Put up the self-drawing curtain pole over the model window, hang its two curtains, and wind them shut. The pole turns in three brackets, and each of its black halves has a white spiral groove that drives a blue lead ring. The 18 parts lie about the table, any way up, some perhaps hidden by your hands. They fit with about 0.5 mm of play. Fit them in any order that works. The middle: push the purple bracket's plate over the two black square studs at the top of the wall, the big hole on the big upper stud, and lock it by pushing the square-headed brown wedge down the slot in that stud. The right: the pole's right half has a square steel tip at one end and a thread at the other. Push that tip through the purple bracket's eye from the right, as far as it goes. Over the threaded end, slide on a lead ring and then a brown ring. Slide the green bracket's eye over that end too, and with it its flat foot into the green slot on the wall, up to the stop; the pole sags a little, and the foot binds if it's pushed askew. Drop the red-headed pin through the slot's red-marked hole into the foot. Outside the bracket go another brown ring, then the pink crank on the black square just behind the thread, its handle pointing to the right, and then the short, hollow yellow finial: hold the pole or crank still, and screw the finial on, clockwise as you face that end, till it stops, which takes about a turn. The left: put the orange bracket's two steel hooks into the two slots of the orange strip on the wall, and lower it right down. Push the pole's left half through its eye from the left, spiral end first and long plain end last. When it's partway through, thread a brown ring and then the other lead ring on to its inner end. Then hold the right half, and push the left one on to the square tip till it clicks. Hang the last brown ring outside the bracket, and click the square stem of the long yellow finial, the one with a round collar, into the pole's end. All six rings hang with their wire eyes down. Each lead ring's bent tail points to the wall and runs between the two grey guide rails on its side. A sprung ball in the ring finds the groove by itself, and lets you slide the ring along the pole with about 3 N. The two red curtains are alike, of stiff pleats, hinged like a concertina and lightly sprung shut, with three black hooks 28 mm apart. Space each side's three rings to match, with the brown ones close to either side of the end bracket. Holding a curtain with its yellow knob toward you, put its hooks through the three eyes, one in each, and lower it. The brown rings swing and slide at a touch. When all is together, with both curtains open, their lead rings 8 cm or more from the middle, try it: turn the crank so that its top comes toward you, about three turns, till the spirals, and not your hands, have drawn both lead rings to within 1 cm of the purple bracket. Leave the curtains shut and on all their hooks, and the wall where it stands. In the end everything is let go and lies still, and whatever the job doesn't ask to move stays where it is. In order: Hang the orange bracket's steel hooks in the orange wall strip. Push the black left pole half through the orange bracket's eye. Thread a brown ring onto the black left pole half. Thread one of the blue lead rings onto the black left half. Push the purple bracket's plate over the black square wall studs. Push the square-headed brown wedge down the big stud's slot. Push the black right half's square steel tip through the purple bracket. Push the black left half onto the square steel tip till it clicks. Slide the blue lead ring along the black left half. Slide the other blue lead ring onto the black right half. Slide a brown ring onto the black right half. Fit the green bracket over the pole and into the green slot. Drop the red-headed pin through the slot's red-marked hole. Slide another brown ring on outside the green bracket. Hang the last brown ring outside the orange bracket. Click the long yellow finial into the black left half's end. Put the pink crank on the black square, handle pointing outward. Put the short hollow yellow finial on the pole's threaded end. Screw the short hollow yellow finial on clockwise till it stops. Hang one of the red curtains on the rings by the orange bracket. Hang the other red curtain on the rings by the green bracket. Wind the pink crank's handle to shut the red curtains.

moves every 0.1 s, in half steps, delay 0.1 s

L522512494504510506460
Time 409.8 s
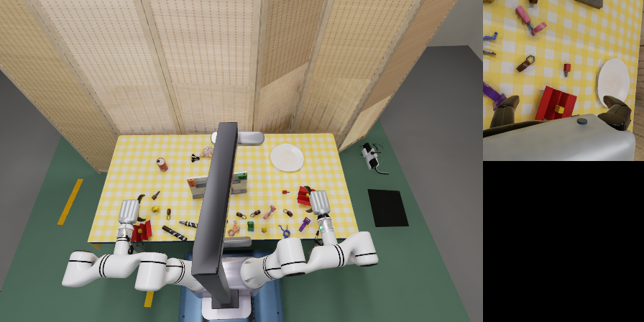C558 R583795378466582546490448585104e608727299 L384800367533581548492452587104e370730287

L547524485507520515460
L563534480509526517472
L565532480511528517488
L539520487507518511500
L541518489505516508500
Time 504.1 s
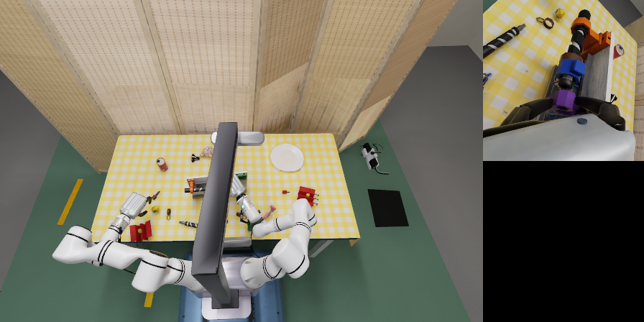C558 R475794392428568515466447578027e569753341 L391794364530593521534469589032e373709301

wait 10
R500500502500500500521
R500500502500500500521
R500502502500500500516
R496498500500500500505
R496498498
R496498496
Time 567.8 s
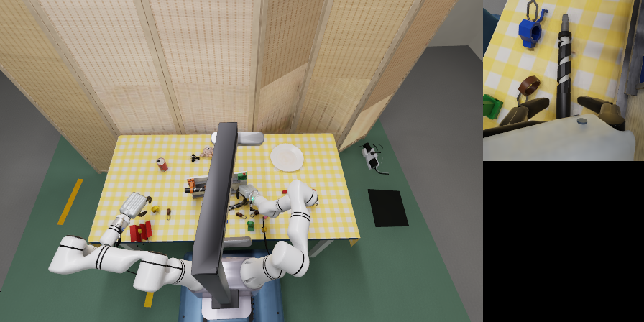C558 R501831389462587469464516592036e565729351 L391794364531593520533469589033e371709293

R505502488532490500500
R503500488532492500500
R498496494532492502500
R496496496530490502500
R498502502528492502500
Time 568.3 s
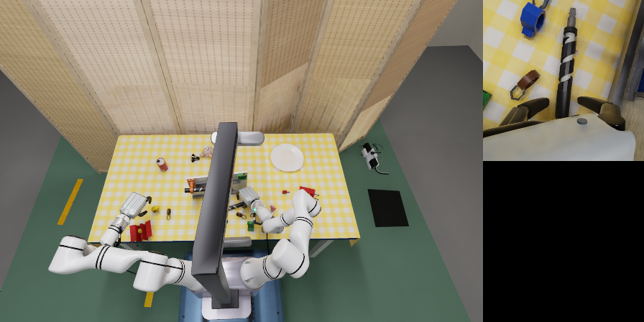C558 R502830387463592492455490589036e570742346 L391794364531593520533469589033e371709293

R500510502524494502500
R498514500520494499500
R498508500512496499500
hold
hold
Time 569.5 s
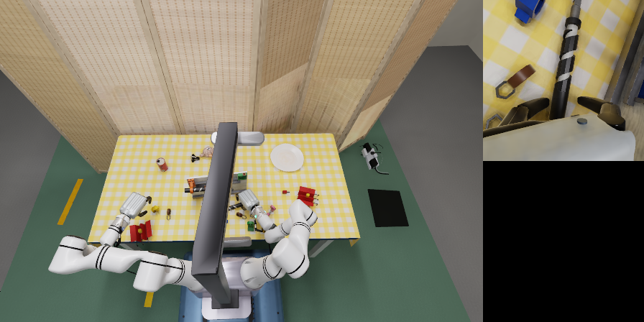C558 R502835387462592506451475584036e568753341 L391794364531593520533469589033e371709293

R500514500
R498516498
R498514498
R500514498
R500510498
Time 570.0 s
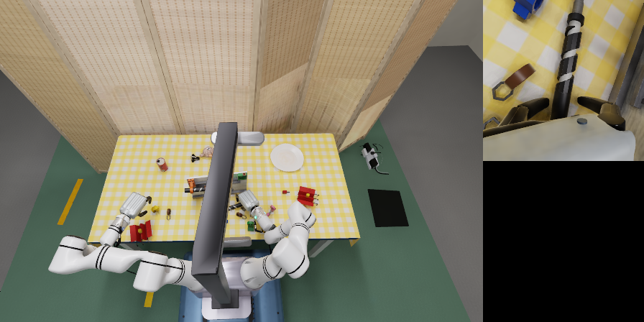C558 R502838387462592506451475584036e567755340 L391794364531593520533469589033e371709293

R500506498
R498504498500500500461
R500504498500500500461
R500502498500500500483
R500502498500500500483
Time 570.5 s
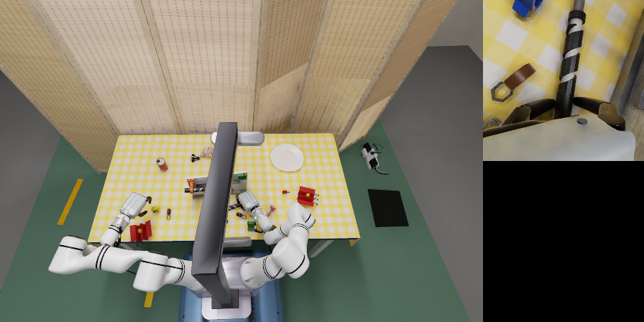C558 R502839387462592506451475584022e567756340 L391794364531593520533469589033e371709293

R500502498500500500483
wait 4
R500492500
R502482500
R504466504502500502490
R505454508
R509440509506502504490
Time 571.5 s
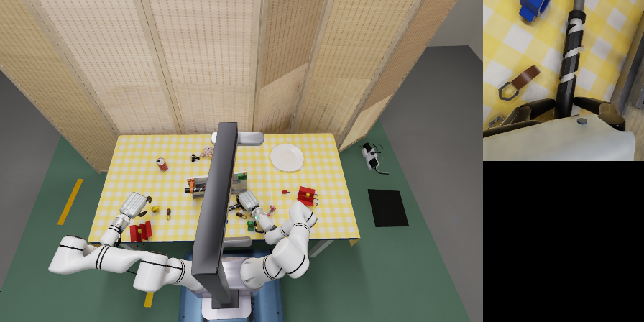C558 R502836386462593505451475583022e569753340 L391794364531593520533469589033e371709293

R513432509506502504490
R527422512506504506490
R537416515508504507490
R551408523506508504490
R556404528504510502490
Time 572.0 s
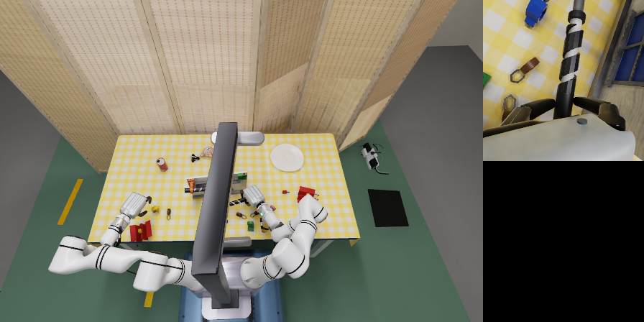C558 R509819387459591509453471583022e577741342 L391794364531593520533469589033e371709293

R555402540502514500490
R551402544500514500490
R517414541496520498490
R487426539492526495490
R475454520496516502490
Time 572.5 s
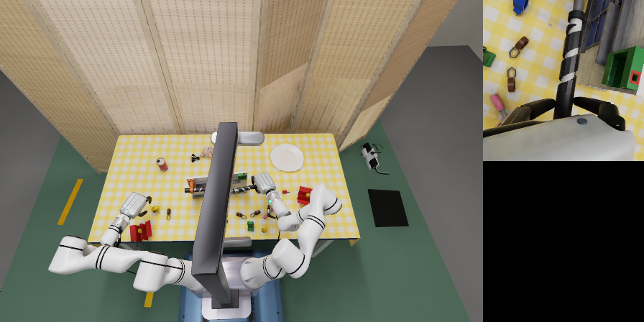C558 R519798396464592513465474590022e583721343 L391794364531593520533469589033e371709293

R491478509502506502490
R500496502
R498494502
R498494504
R498494504
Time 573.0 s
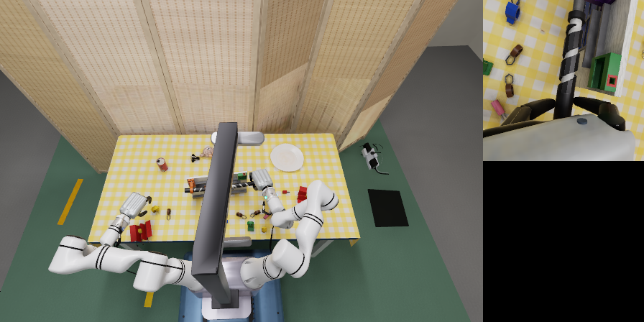C558 R517794398464593513470475592022e579717345 L391794364531593520533469589033e371709293

R498494502
R498496502
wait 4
R494498500500502502490
R488498497500504502490
R484502495498504502490
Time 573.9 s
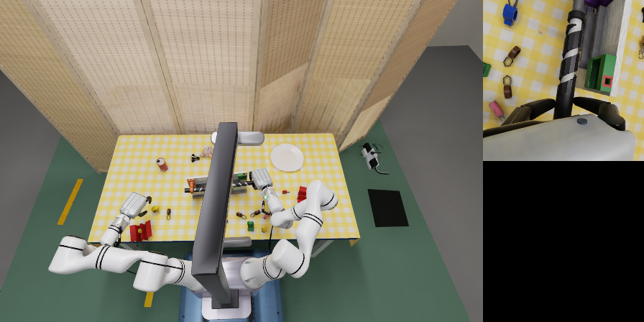C558 R517794398464592515471474592022e579718345 L391794364531593520533469589033e371709293

R490502495
hold
hold
hold
R500502498
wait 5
R496502500
R492502499
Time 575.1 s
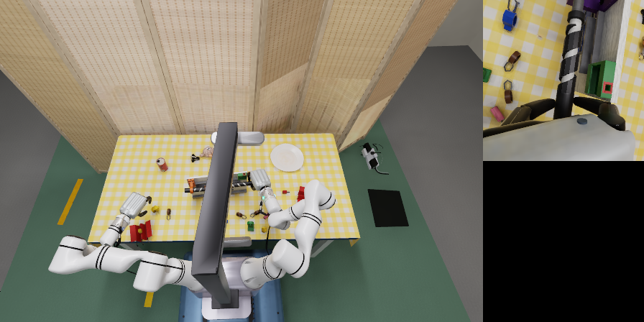C558 R515794397463592514472475593022e577719346 L391794364531593520533469589033e371709293

R486498499
R486496499
R486498499
R488500499
R488500499
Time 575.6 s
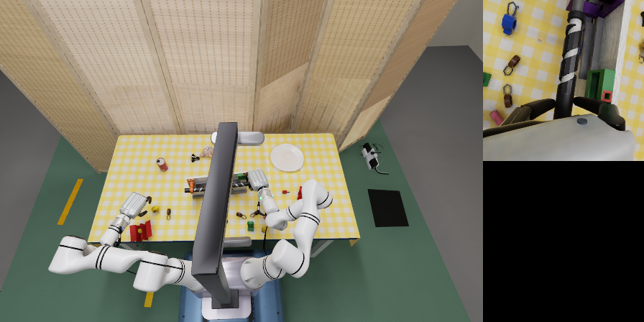C558 R512794397463592514472475593022e575720348 L391794364531593520533469589033e371709293

R488500499
R488500499
R488500499
R494500500
hold
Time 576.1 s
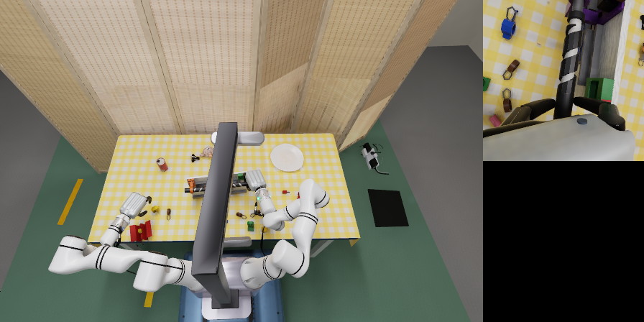C558 R509794397463592514473475593022e573721349 L391794364531593520533469589033e371709293

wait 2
R494500500
R488500499
R486500497500502500490
R486500497
R492498499
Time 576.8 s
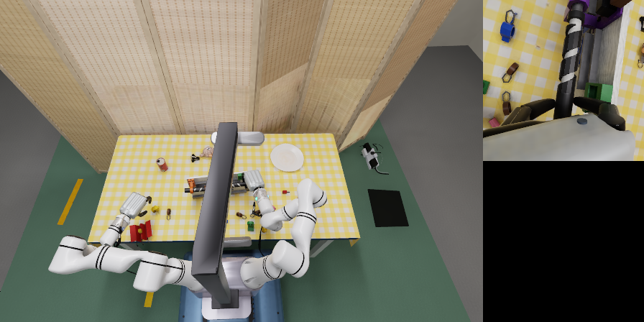C558 R507794396464592514473475593022e571722349 L391794364531593520533469589033e371709293

hold
hold
hold
L524498508503496488500
L545496515506492476500
L563492522508490470500
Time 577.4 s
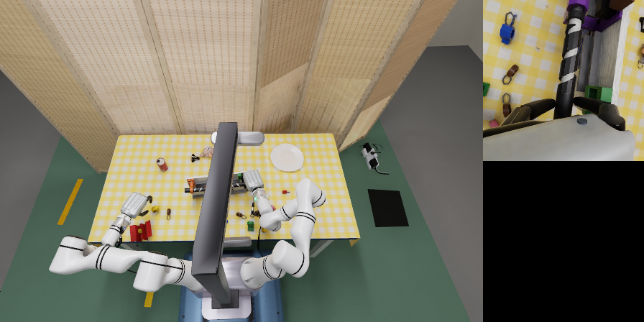C558 R507794396463592514473475593022e570723350 L394794365535591522530467589033e371710293

L564488526508490472500
L553488522505494478500
L552488526503494480500
L560484532503492478500
L562484530505494478500
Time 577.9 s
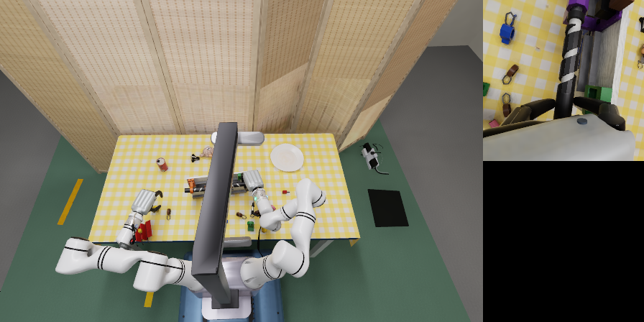C558 R507794396464592514473475593022e570722350 L408791372551581530515457589033e371718295

L558488528505494480500
L556488530503494480500
L552488526503494480500
L539492521503496486500
L531498516503496486500
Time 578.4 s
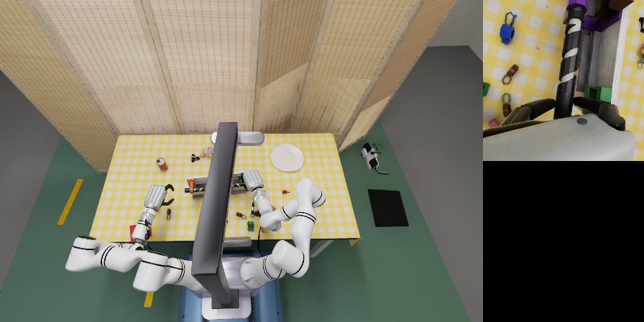C558 R507794396463592514473475593022e570722350 L421788379561571536503453588033e371727298

L525500516503496488500
L521502511503496490500
L515500511503498492500
L513500509503498492500
L511500509503498492500
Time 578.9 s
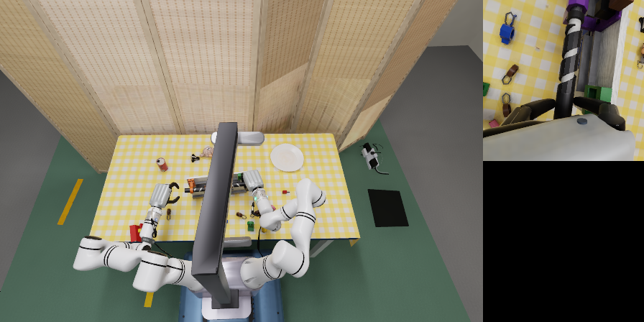C558 R507794396463592514473475593022e570722350 L427789382566564539497451587033e373733300

L513500509501498492500
L511500509500496494500
L510500507
L506500502
hold
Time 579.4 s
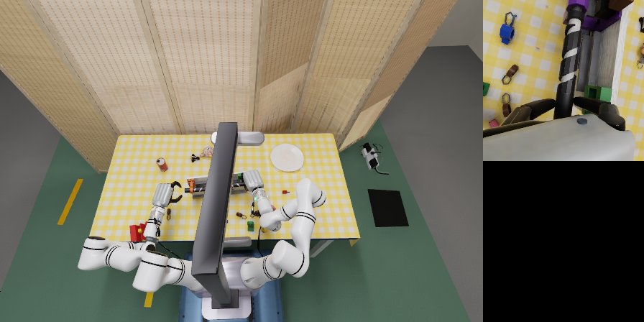C558 R507794396463592514473475593022e570722350 L429789383568561541493451587033e374737301

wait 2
L508506507502500498500
L515512511
L517512511
L510506507
L508508505
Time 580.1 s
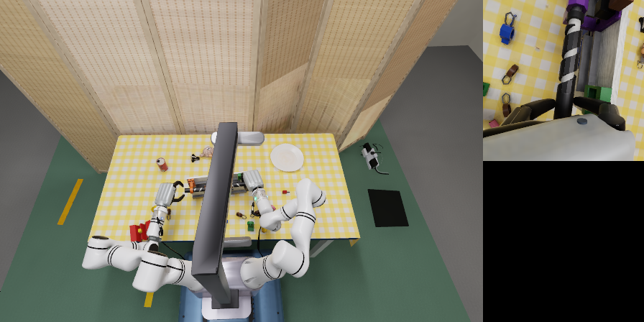C558 R507794396463592515473475593022e570722350 L431791385568560541492450586033e375740302

L508510507
L510510507
L506506504
L508504505
L508506505
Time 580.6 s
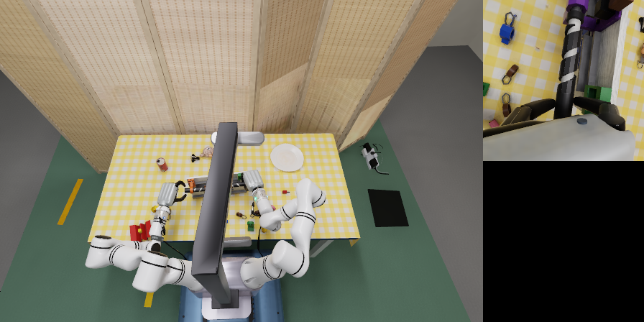C558 R507794396463592515473475593022e570722350 L433792386568560541492450586033e376743303

L506506504
L502504502
L500502502502500500464
L500502500502500500464
L500500500502500500482
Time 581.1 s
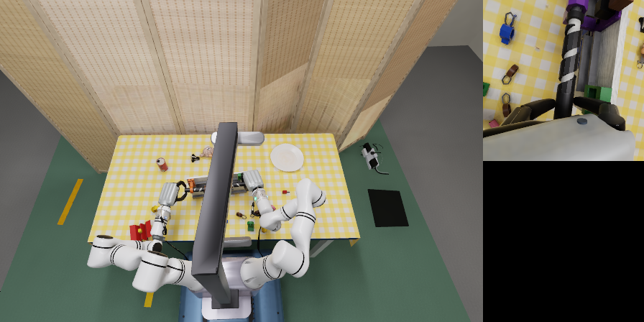C558 R507794396463592515473475593022e570722350 L434793387568560542492449586022e377744304

L500500500500500500482
L500500500500500500482
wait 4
L498502498500496494490
L496504496503492486490
L498502498503494490490
hold
